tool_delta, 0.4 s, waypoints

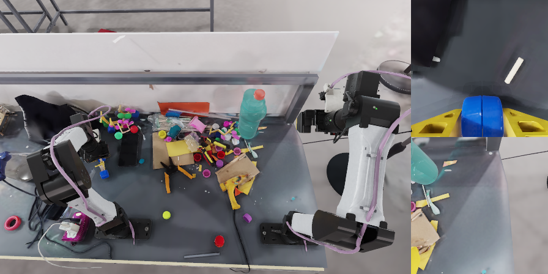R 335 590 377, 0 89 46, 100 2 -4, 94. L -459 865 405, -14 98 11, 92 9 38, 27. Camera 892, -2 87 50, 100 2 0

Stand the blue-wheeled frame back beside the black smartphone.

R500500500500500500501 L499502500500499500512
